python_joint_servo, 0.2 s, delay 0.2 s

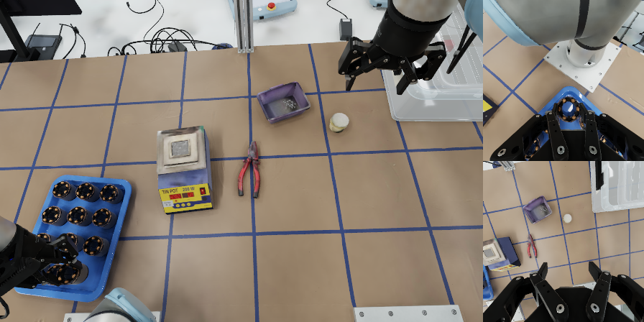R joints 91 -89 84 -87 -91 11, 509 -242 365, 0 -1 -100, -18 -98 1, 87. L joints -42 -70 -137 -85 94 189, 218 441 119, -30 -23 -93, -61 79 0, 51. Camera 179 -8 793, 41 4 -91, -3 -100 -6
right.servo_j([1.583, -1.547, 1.468, -1.519, -1.586, 0.197])
right.gripper.move(0.087)
left.servo_j([-0.731, -1.213, -2.387, -1.485, 1.634, 3.300])
left.gripper.move(0.051)

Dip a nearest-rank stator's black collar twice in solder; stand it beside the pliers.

left.servo_j([-0.810, -1.217, -2.310, -1.625, 1.352, 2.954])
left.gripper.move(0.011)
